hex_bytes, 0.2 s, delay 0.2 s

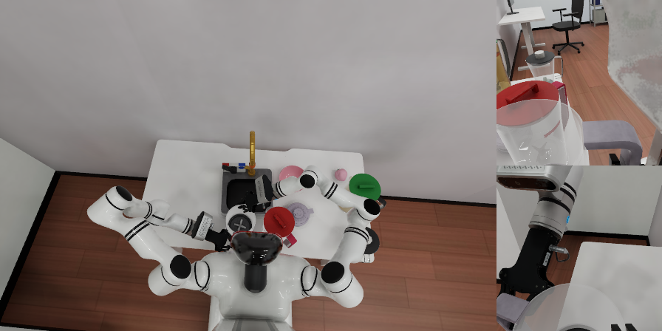R -35 1049 301, -74 66 -11, -13 1 99, 8. L -66 1094 151, 79 56 -24, -32 5 -95, 14. Camera 1345, 0 91 42, 100 0 0

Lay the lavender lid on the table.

75580188D800800800FFF74880B884808801802FFF
